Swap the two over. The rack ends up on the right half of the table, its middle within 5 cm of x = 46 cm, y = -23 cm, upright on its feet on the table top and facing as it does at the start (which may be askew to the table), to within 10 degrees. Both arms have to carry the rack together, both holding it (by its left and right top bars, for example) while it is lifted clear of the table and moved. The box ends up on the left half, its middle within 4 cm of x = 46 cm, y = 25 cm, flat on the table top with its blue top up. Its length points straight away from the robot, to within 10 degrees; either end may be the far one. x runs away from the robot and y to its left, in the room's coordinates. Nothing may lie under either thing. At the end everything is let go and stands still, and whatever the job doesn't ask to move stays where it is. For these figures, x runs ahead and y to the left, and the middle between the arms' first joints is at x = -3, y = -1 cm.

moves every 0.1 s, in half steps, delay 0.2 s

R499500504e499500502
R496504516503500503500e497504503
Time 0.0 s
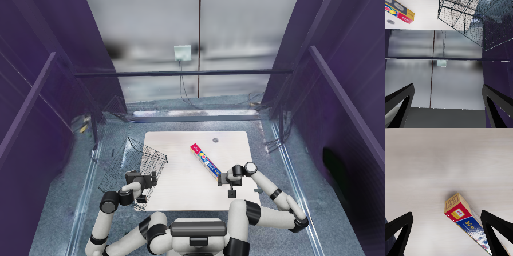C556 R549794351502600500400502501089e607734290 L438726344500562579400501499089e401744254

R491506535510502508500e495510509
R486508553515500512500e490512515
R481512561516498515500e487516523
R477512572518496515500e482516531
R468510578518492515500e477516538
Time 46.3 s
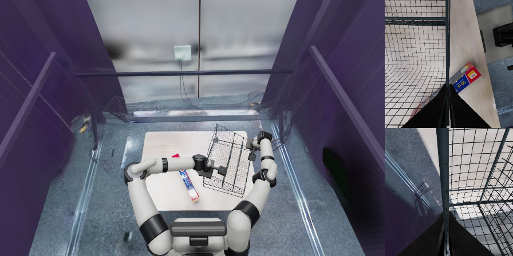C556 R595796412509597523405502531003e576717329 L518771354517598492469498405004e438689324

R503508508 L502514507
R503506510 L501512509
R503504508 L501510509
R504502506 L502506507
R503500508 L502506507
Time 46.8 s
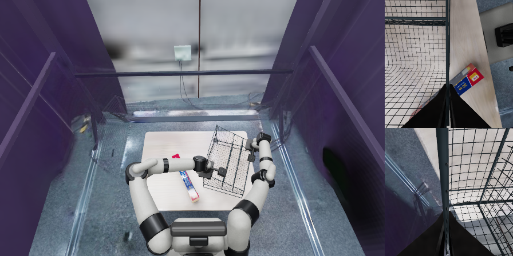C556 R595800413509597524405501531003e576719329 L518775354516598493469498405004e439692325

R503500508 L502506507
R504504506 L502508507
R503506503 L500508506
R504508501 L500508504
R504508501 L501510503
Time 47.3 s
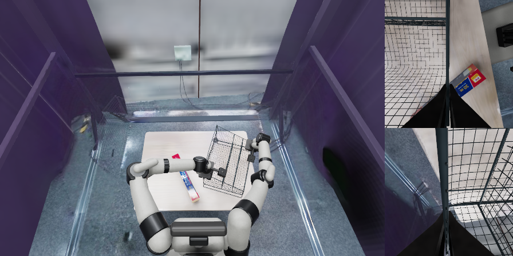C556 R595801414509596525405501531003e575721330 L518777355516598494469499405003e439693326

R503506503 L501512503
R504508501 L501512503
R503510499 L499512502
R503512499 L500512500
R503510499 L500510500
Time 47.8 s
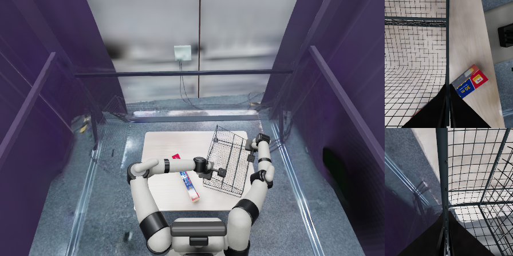C556 R595803414509596526405500531003e575722330 L518779355517598494469500405003e439694326

R503512499 L500510500
R500506500 L498510499
R501506498 L498510499
L496510499
L496510499
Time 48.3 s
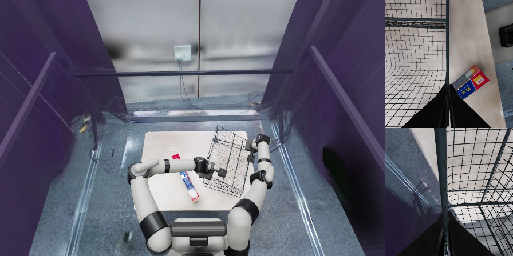C556 R595804415509596526405500531004e575723330 L519779356517598495469500405003e439695326

L496510499
L496510499
L496510499
R501502498500500500540 L496510499499500502540
R501502498500500500540 L496510499500500500540
R499496502501502503536 L496508500500500500537
R502494505502502501516 L497502501500500500516
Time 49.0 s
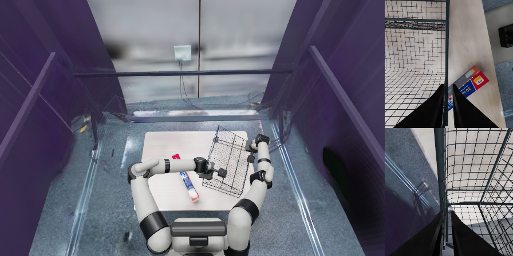C556 R595805414509596525405501531021e575723330 L519780355517598494469500405022e440695327

R503496503
hold
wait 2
R499470502 L499478502
R499442502 L499458502
R503402508 L499434502
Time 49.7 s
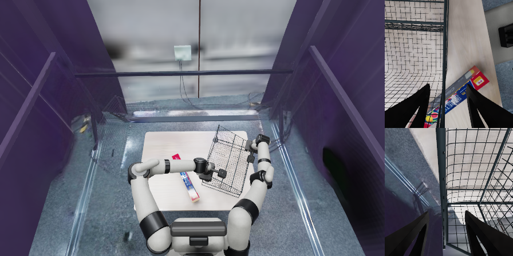C556 R595805414509596525405500531047e575722330 L519781355517598494468500405048e439695326

R514380508 L502418501
R512420502 L501444498
R504468501 L498474499
R500502494 L498494495
R499508491 L498494495
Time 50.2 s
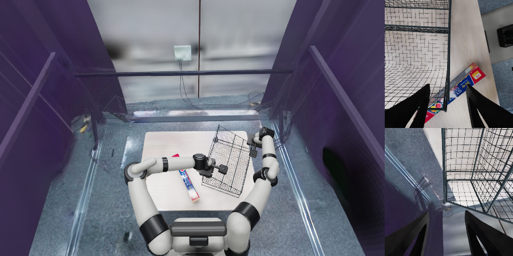C556 R595786415509596527405500532047e576711328 L519769356518598495468501405048e438689324

R498506493 L500494496
R500504496 L500494496
R500502496 L500494496
R501502496 L499496497
hold
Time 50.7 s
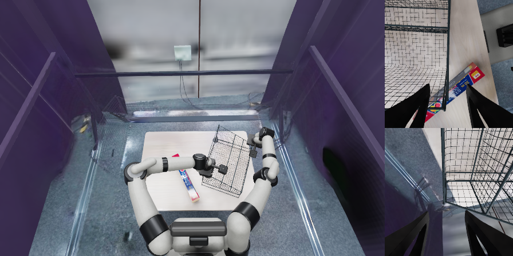C556 R595787415509596526405500532047e576711328 L519769356518598495468501405048e438689323

hold
hold
hold
L485476507500508504535
L470452512503518508535
L455444528509530510521
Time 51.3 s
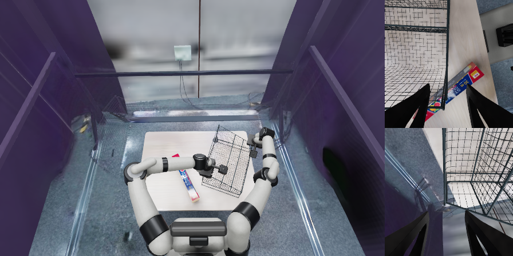C556 R595787414509596526405500532047e576711328 L518768355516598494468499405054e438687322

L443454532510534512500
L437478530510536514500
L436488533512534513500
L437496531510536512500
L437498531510536512500
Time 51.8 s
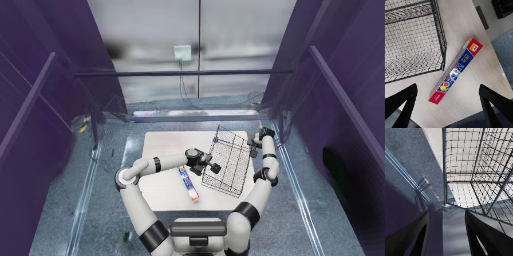C556 R595787414509596526405500532047e576711328 L505759360504600497441500419082e433679314

L436504533513534511500
L437510530513536511500
L448532525512530509500
L457552524510524506500
L466560515507522503500
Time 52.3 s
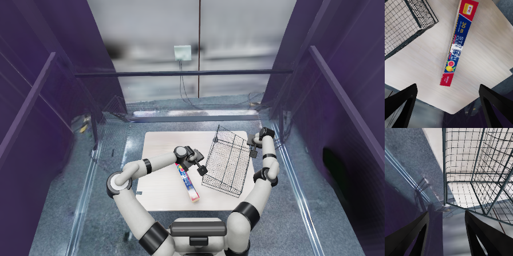C556 R595787414509596526405500532047e576711328 L491760366495600506421500439082e428678309

L478572507502514501500
L486580503500508500500
L491588501497506501500
L499562497498506499500
L501560498
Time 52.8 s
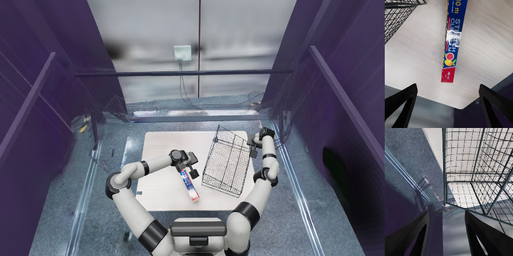C556 R595787414509596526405500532047e576711328 L484773370493599513414500449082e426682310

L499570502500506500500
L494592498497506501500
L500566494
L501558496498504499500
L501560503501506498500
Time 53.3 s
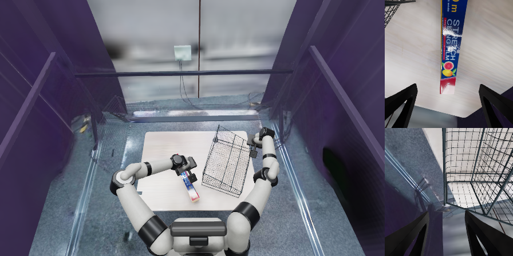C556 R595787414509596526405500532047e576711328 L482788371492599514412500452082e427689316

L497570497
L499562491498504499500
L504544495
L503538497
L501536496
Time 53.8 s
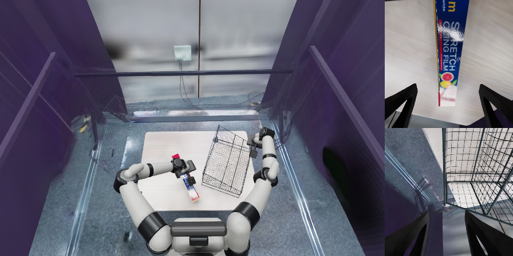C556 R595787414509596526405500532047e576711328 L481799372492599515411500454082e428695319

L502534494
L505530493498504499500
L504528495
L504526495
L503528493
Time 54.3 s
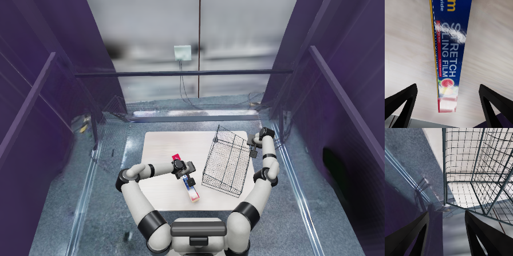C556 R595787414509596526405500532047e576711328 L481804372492598516411500455082e429698321

L503526493
L503520493
L505516493
L505514493
L507514494
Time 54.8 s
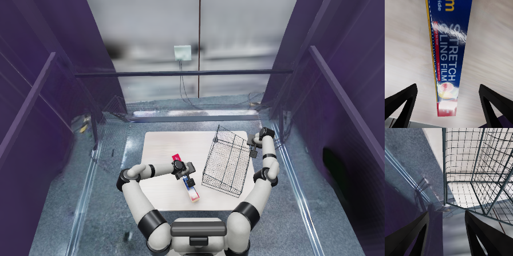C556 R595787414509596526405500532047e576711328 L480806372492598516411500455082e429700322

L505512493
L504510495
L501504498
L501504498
hold
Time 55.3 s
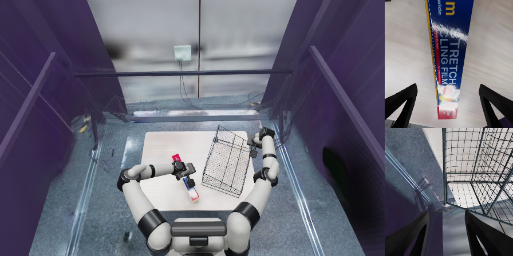C556 R595787414509596526405500532047e576711328 L481808372493599515410500456082e429701322

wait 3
L500526500
L502548501
L502556494
L504538495
L502526501
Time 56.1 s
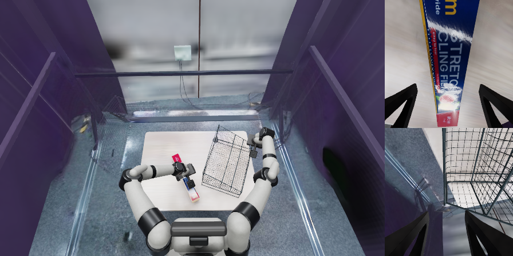C556 R595787414509596526405500532047e576711328 L481814372493599515410500456082e430704323

L499524504
L500524500
L501520498
L502516501
L499514502
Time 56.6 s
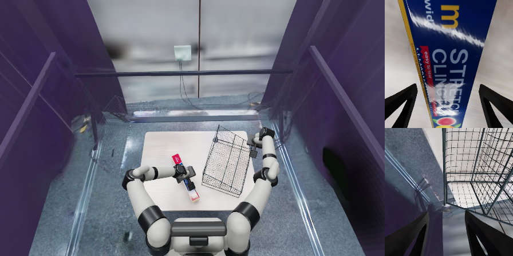C556 R595787414509596526405500532047e576711328 L481821371493599515410500456082e431710325

L499514502
L500514500
L500512500
L500506500
hold
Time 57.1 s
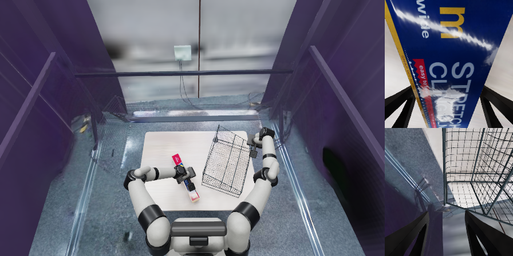C556 R595787414509596526405500532047e576711328 L481824371493599515410500456082e432712326

hold
hold
L499498502502500501460
L499498502502500501460
L500500500500502500460
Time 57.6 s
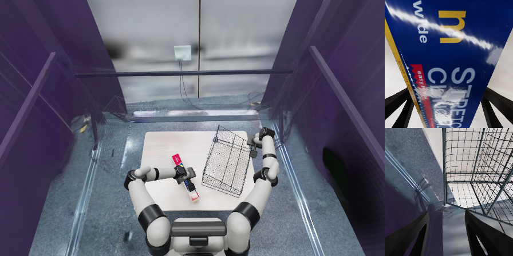C556 R595787414509596526405500532047e576711328 L481825371493599515410500456075e432713326

L502498501500500500460
L502498501500500500460
L503498499500502500460
L503498499500502500460
hold
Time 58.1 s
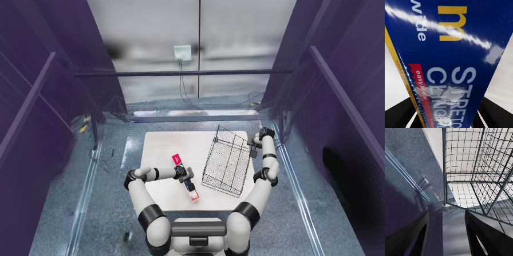C556 R595787414509596526405500532047e576711328 L481825372493599515410500456047e432712326

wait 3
L497474503
L492450505
L468450518501510498490
L434462543504514501490
L426476547506512502490
L428480548504512501490
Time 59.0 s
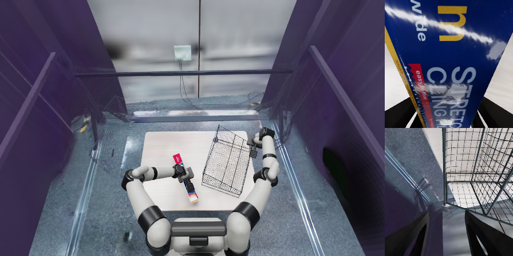C556 R595787414509596526405500532047e576711328 L479820371495599514407500462047e430709325

L434484543503516499490
L434484543504514500490
L428486543504512501490
L430486542502514501490
L437486542504514500490
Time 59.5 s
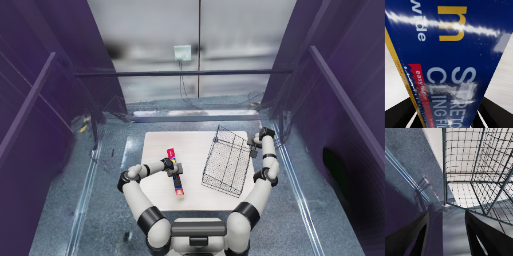C556 R595787414509596526405500532047e576711328 L463819379496599515403500475047e427707322

L435492535503514499490
L440496528501514498490
L444498528500510500490
L461500517498508499490
L476500512499508497490
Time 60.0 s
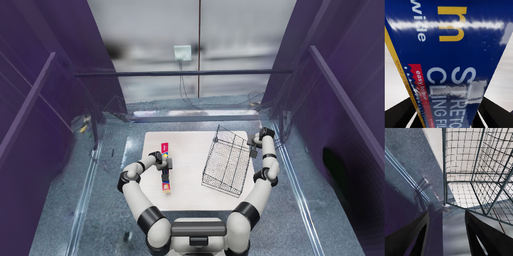C556 R595787414509596526405500532047e576711328 L447817388498598518401500489047e427707323

L484500513501506498490
L482500513501504498490
L484500509
L487500506498502499490
L489500506498504499490
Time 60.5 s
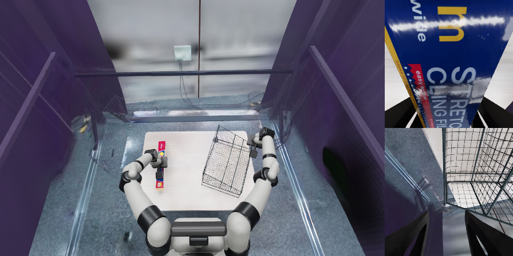C556 R595787414509596526405500532047e576711328 L440817391499598518400500495047e428709324

L490500509
L490500509501502498490
L490500505
L495498502
hold
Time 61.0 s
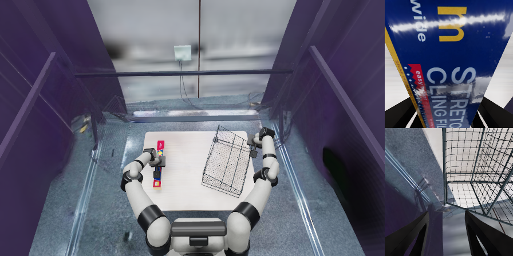C556 R595787414509596526405500532047e576711328 L437817393500598518400500498047e429711324

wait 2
L499504502
L499510502
L500514500
L502516501
L501514503
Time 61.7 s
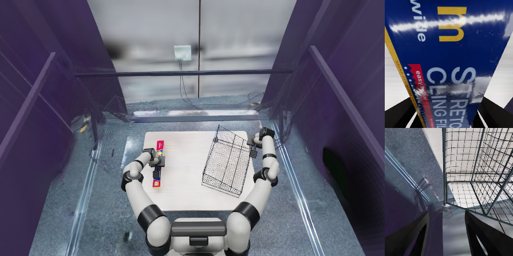C556 R595787414509596526405500532047e576711328 L436818393500598517400500498047e429712325

L502514501
L501514503
L502512505
L502512507
L502512507
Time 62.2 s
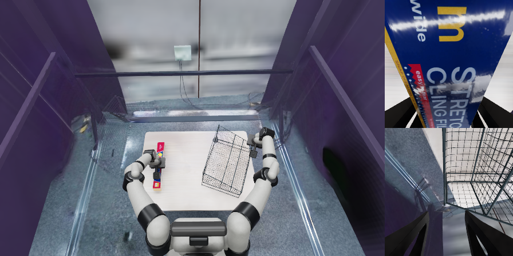C556 R595787414509596526405500532047e576711328 L437822392500599516400500498047e430714326

L502512507
L500506504
L502500505
L501500503
hold
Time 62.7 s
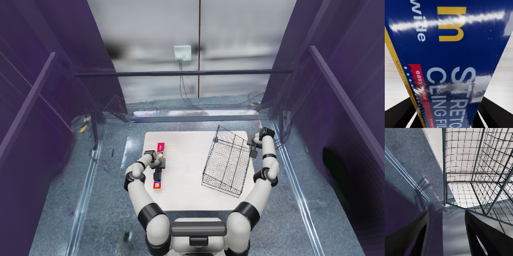C556 R595787414509596526405500532047e576711328 L437824392500599517400500498047e430716326

hold
hold
hold
L500500500500500500536
L502500501500500500536
L500500500500500500532
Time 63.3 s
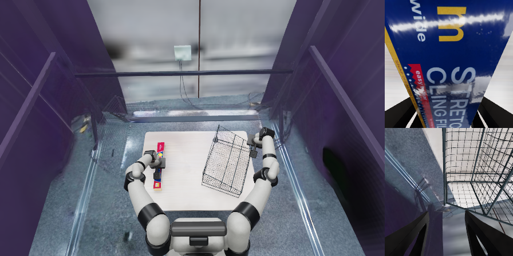C556 R595787414509596526405500532047e576711328 L437824393500598518400500498048e430716326

L500500500500500500512
hold
hold
hold
hold
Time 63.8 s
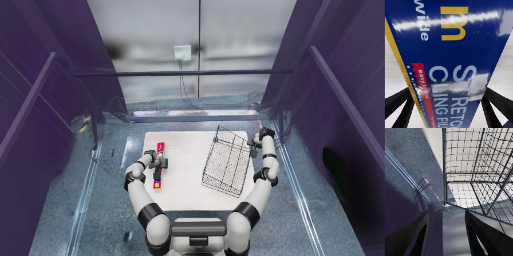C556 R595787414509596526405500532047e576711328 L437824393500598518400500498082e430715326

L500470500
L500438500
L497398497
L484372496
L485390488
L489416485
L492458486
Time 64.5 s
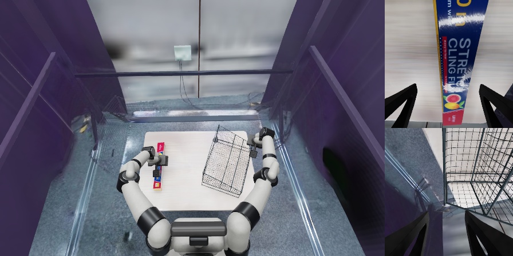C556 R595787414509596526405500532047e576711328 L439808391502598518400502498082e426705322

L494482493
L494494498
L494494498
L494494498
L494494498
L496494499
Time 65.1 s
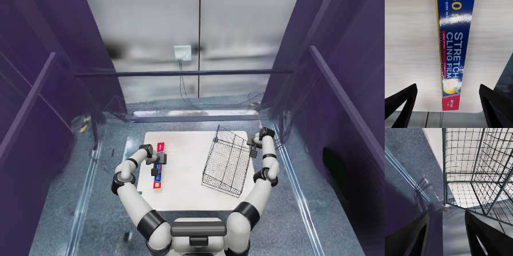C556 R595787414509596526405500532047e576711328 L438800389501598518400502498082e424698318

L497494501
L498498499
hold
hold
hold
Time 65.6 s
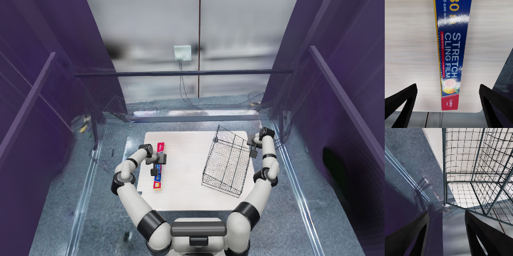C556 R595787414509596526405500532047e576711328 L437800389501598518400501498082e424698318

hold
hold
hold
hold
hold
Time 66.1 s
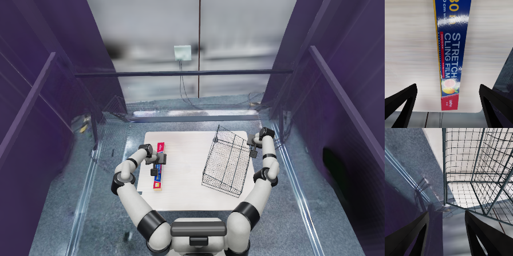C556 R595787414509596526405500532047e576711328 L437800389501598518400501498082e424698318

hold
hold
hold
hold
hold
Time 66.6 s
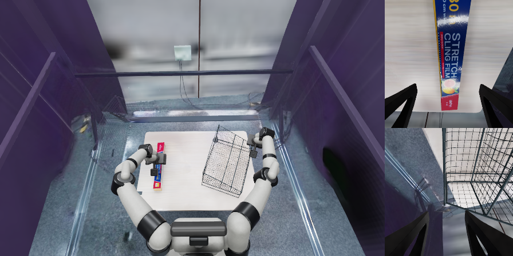C556 R595787414509596526405500532047e576711328 L437800389501598518400501498082e424698318

done
